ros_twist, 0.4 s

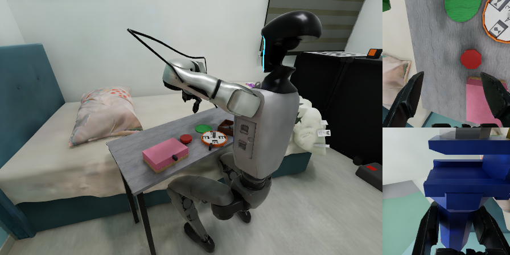R 380 -92 301, 96 20 18, 12 30 -95, 40. L 311 82 273, 38 -19 -90, -92 3 -40, 79. Camera -272 501 563, 70 -51 -49, -59 -81 0

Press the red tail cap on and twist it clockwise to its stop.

right_twist: {linear: {x: 0.045, y: -0.034, z: 0.004}, angular: {x: 0.09, y: -0.21, z: 0.16}}
right_gripper: {position: 0.000}
left_twist: {linear: {x: -0.002, y: 0.010, z: -0.054}, angular: {x: 0.07, y: 0.18, z: 0.09}}
left_gripper: {position: 0.079}
